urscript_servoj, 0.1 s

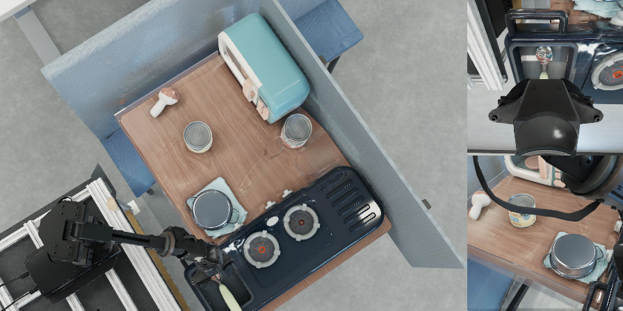R joints -40 0 38 -24 40 -114, 194 -217 92, -1 -40 -92, 100 1 -2, 42. Camera 243 -204 1475, 9 14 -99, 84 -54 0
servoj([-0.6901, -0.0084, 0.6602, -0.4122, 0.6941, -1.9885])
rq_move(46)

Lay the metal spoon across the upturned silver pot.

servoj([-0.7646, 0.0311, 0.6127, -0.3392, 0.6882, -2.0971])
rq_move(40)
